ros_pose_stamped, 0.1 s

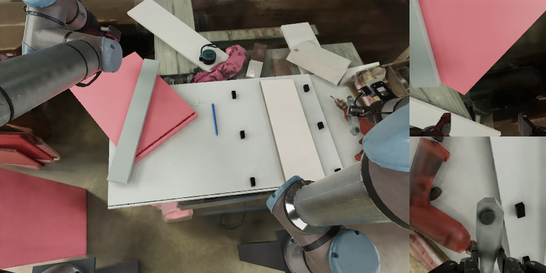R 408 -602 124, 50 -14 -86, 27 96 0, 27. L 760 221 172, 49 -18 -85, 32 95 -3, 87. Camera 70 8 772, 42 -12 -90, -13 -99 7
right_pose: {position: {x: 0.4078, y: -0.6019, z: 0.1235}, orientation: {x: 0.130, y: 0.954, z: -0.036, w: 0.267}}
right_gripper: {position: 0.0271}
left_pose: {position: {x: 0.7597, y: 0.2214, z: 0.1715}, orientation: {x: 0.151, y: 0.951, z: -0.055, w: 0.265}}
left_gripper: {position: 0.0872}

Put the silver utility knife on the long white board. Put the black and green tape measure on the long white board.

right_pose: {position: {x: 0.4079, y: -0.6019, z: 0.1236}, orientation: {x: 0.130, y: 0.954, z: -0.036, w: 0.267}}
right_gripper: {position: 0.0000}
left_pose: {position: {x: 0.6971, y: 0.3265, z: 0.1866}, orientation: {x: 0.151, y: 0.950, z: -0.055, w: 0.268}}
